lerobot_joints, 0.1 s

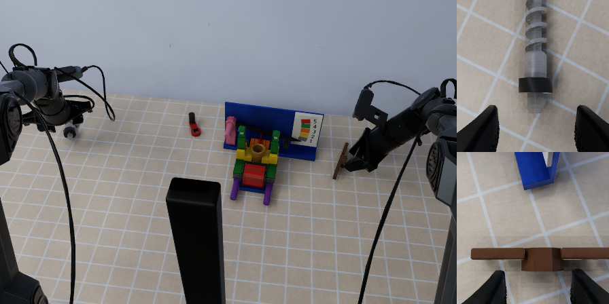R joints -6 136 -103 37 62 -97, 487 -234 38, 12 49 -87, 96 -27 -1, 44. L joints 17 118 -81 5 31 -15, 469 435 67, 40 20 -89, 45 -90 0, 47. Camera -191 -49 766, 67 10 -74, 15 -99 0
{"right_j1.pos": -6.0, "right_j2.pos": 136.3, "right_j3.pos": -102.7, "right_j4.pos": 36.8, "right_j5.pos": 61.6, "right_j6.pos": -97.1, "right_grip.pos": 44, "left_j1.pos": 17.0, "left_j2.pos": 118.1, "left_j3.pos": -81.0, "left_j4.pos": 4.7, "left_j5.pos": 31.3, "left_j6.pos": -15.4, "left_grip.pos": 47}

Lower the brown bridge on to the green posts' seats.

{"right_j1.pos": -4.9, "right_j2.pos": 137.5, "right_j3.pos": -101.4, "right_j4.pos": 37.8, "right_j5.pos": 57.7, "right_j6.pos": -97.6, "right_grip.pos": 44, "left_j1.pos": 17.0, "left_j2.pos": 118.1, "left_j3.pos": -81.0, "left_j4.pos": 4.7, "left_j5.pos": 31.3, "left_j6.pos": -15.4, "left_grip.pos": 48}
